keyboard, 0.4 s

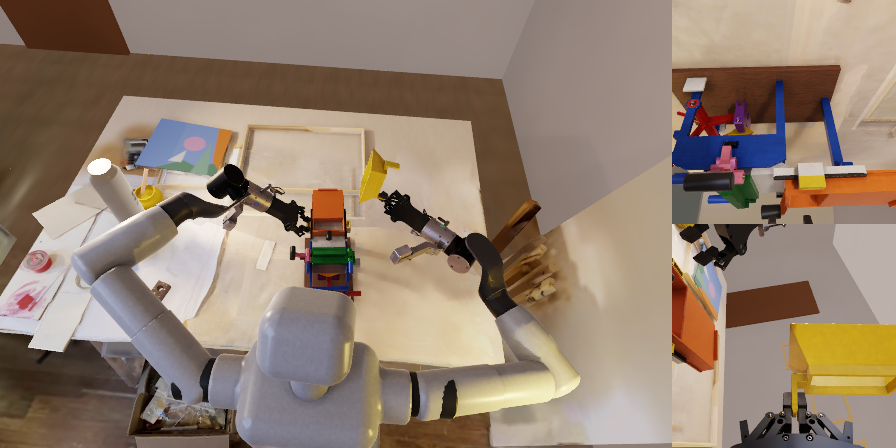R 149 850 679, -78 -10 62, 17 -98 5, 5. L -60 932 646, 71 70 2, -3 0 100, 26. Camera 1152, 2 82 57, 100 -3 0

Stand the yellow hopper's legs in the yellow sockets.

R> d2 r8 w31 k4 e5 j14 x5 L> x1
